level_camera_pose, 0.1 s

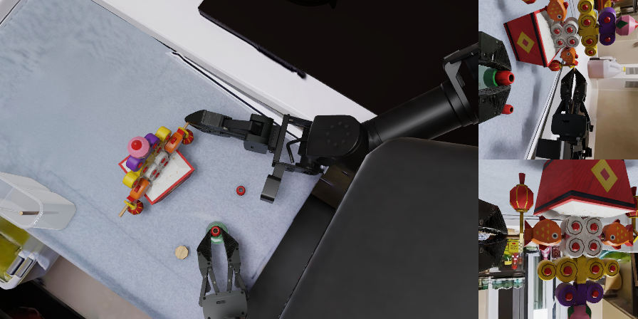R -97 803 270, -97 3 25, -3 -100 0, 3. L -46 845 42, -14 24 96, 99 3 14, 19. Camera 926, 0 97 22, 100 0 0
R476701317403503525497400500003 L489711261486524596599503514019

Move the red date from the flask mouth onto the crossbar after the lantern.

R476701317403503525497400501000 L489707261485524596599503514000
